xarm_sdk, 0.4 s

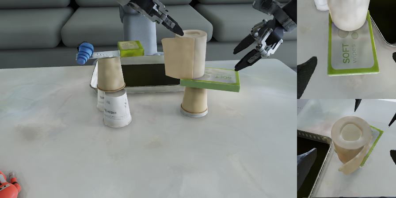R 487 66 229, -23 73 -64, 95 30 0, 100. L 500 215 150, -19 -62 -76, -96 29 0, 100. Camera 1055 -10 383, -86 3 -51, 4 100 -1
right.set_servo_cartesian([487.3, 66.3, 228.5, 179.8, -50.3, 107.5])
right.set_gripper_position(850)
left.set_servo_cartesian([500.1, 214.8, 149.9, 179.9, -40.4, -106.8])
left.set_gripper_position(850)

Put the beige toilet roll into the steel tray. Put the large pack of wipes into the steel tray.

right.set_servo_cartesian([478.1, 93.1, 196.8, 180.0, -50.3, 107.4])
left.set_servo_cartesian([494.9, 192.6, 118.2, 179.6, -40.4, -106.8])
